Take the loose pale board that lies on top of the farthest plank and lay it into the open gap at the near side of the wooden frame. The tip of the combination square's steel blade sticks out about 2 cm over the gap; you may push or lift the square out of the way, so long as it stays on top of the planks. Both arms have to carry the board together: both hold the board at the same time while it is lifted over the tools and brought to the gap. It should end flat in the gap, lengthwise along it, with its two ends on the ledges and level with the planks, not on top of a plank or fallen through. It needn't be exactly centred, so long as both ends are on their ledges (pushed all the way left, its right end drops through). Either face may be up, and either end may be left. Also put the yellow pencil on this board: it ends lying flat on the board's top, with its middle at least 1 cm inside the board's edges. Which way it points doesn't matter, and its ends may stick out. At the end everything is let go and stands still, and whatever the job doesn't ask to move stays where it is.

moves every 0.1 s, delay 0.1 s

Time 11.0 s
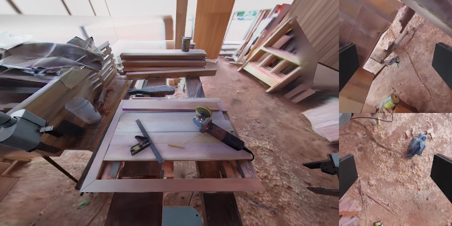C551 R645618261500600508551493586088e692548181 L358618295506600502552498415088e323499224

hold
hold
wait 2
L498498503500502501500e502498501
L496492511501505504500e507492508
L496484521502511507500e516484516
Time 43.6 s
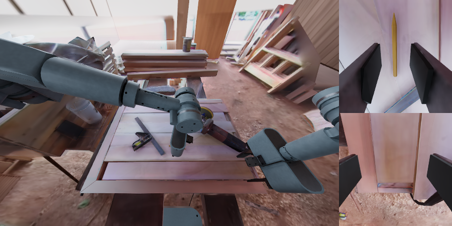C550 R575614269499600500500500600079e640478253 L508620294501600500479501402032e425514287

L500503500e498509503
L500503500e498509503
L501503499
L500503500
L500503500
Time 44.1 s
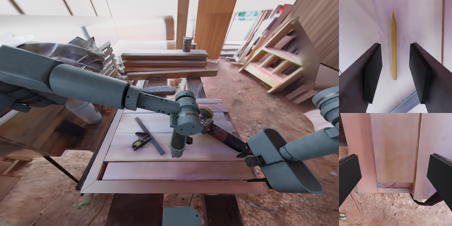C550 R575614269499600500500500600079e640478253 L508621294501600500478500402032e425517288

L500502500
L500502500
L500502500
L499503500e498508503
L500503500e498509503
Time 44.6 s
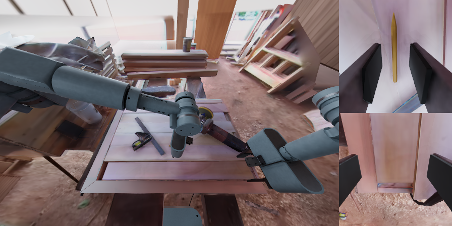C550 R575614269499600500500500600079e640478253 L508623294500600501478501402032e425518288

L500503499
L500502500
L500502500
L500502500
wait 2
Le499505501
Le499505501
hold
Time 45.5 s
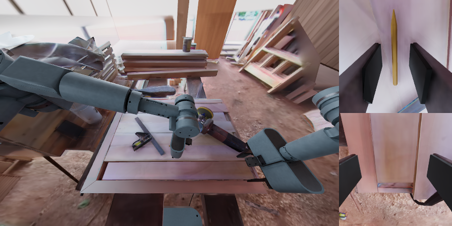C550 R575614269499600500500500600079e640478253 L508624294500600501478501402032e424521289

hold
hold
hold
L500500500500500500468
L500500500500500500468
L500500500500500500485
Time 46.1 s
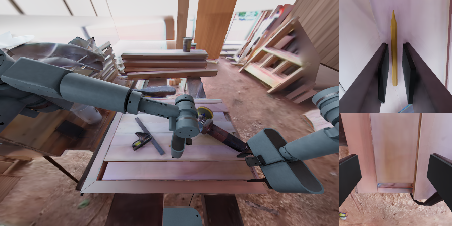C550 R575614269499600500500500600079e640478253 L508624294500600500479501402010e424521289

L500500500500500500495
L500500500500500500495
L500500500500500500495
L500497500
L500494500
L500490498
L500488496
L501491498
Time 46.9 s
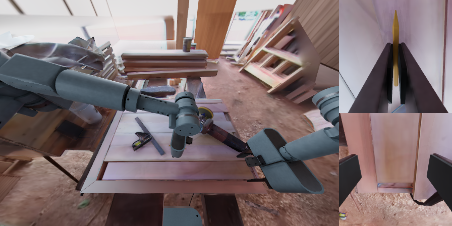C550 R575614269499600500500500600079e640478253 L508621294501600501479501402005e424520289

L500497500
hold
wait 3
L500499494
L500497488
L500497486
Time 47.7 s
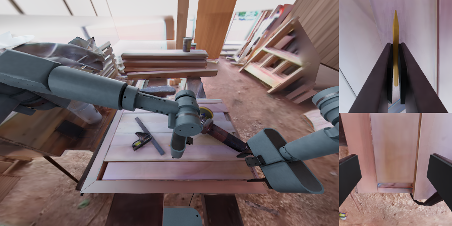C550 R575614269499600500500500600079e640478253 L507619291500600501479501402005e423518288

L501498492
L500499492
L500499488
L500499486
L500499486
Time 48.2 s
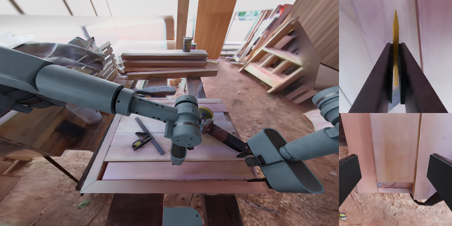C550 R575614269499600500500500600079e640478253 L507619285501600501480501402005e423517288

L500500487e500504501
L500500486e500504501
L500501486
L500501488
L500502489
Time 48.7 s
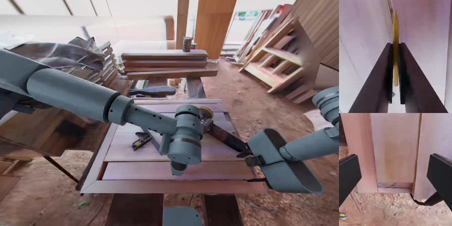C550 R575614269499600500500500600079e640478253 L507619278501600500480500402005e424517288

L500502490
L500501493
L500501494
L500502493
L500503494e501507502
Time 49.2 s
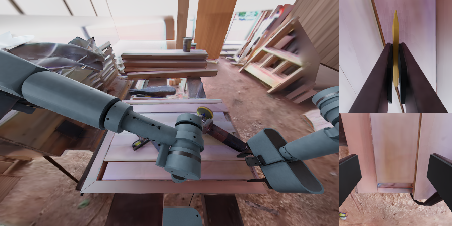C550 R575614269499600500500500600079e640478253 L507620274501600500480500402005e424517288

L500502495e500508502
L500502494
L500502495
L500502496
L500502497
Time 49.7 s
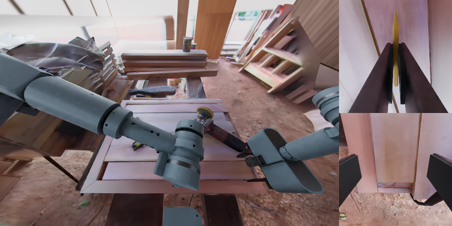C550 R575614269499600500500500600079e640478253 L507621272501600501480501402005e425519288

L500503498
L500503498
L500502498
L500503499e500508502
L500503499e500509502
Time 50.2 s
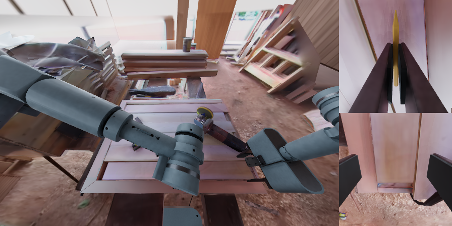C550 R575614269499600500500500600079e640478253 L507622271501600501479501402005e425520288

L500503498
L500502498
L500502499
L500502499
L500502499
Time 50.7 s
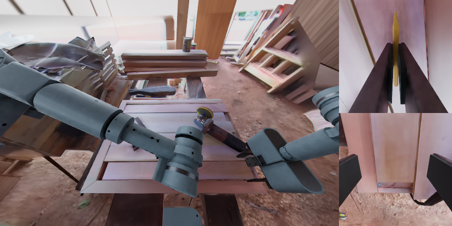C550 R575614269499600500500500600079e640478253 L508623270501600500480501402005e425522289

L500502499
L500502499
L500502499e499508502
L500502498e499509502
L500502498
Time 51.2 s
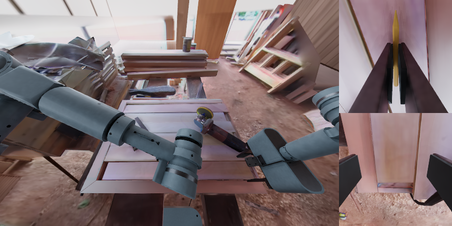C550 R575613269499600500500500600079e640478253 L507625269501600500479501402005e425523289

hold
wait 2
L501500500500500500526
L500500500500500500526
L500500500500500500514
hold
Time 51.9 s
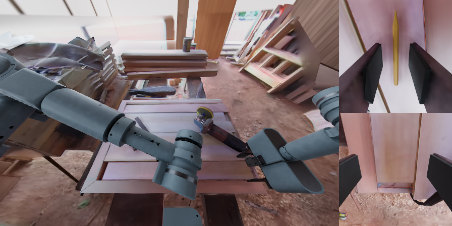C550 R575613269499600500500500600079e640478253 L507625269501600500479501402030e425524289

hold
hold
L500494500500500500522
L500488500500500500522
L500485500500501500507
L500486500
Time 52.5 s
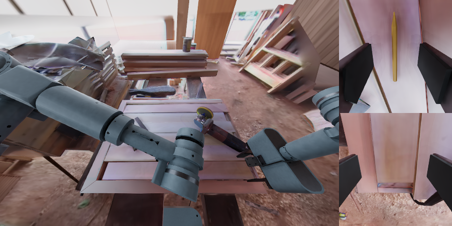C550 R575614269499600500500500600079e640478253 L507621269500600500479500402052e425523289

L501491500
L501491501500500500535
L500487501500500500535
L500485500500500500519
L500486500
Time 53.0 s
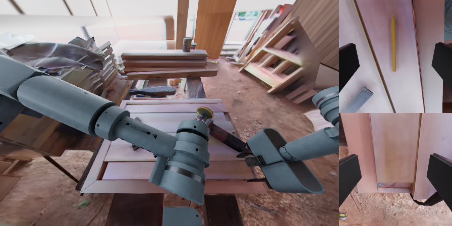C550 R575613269499600500500500600079e640478253 L507615269500600500479500402088e424520288

L501486501
L501486501
L500492500
hold
hold
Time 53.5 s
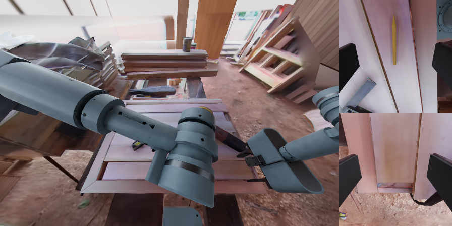C550 R575613269499600500500500600079e640478253 L507610269500600500479500402088e424517288

hold
hold
hold
hold
hold
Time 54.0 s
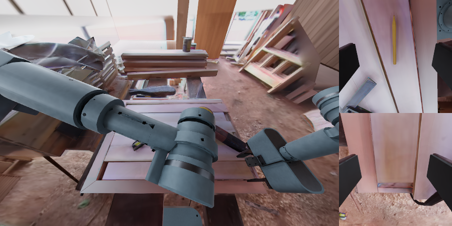C550 R575613269499600500500500600079e640478253 L507610269500600500479500402088e424517288

hold
hold
hold
hold
hold
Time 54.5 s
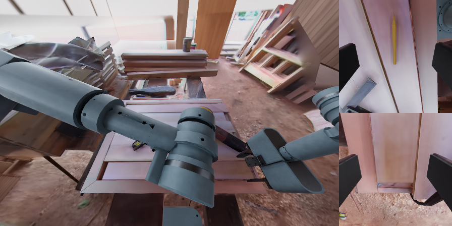C550 R575613269499600500500500600079e640478253 L507610269500600500479500402088e424517288

hold
hold
hold
hold
hold
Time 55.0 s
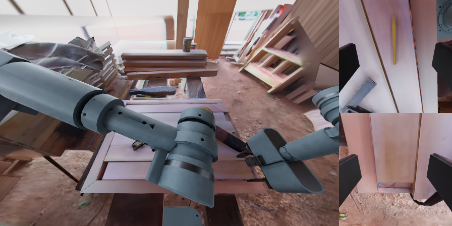C550 R575613269499600500500500600079e640478253 L507610269500600500479500402088e424517288

done
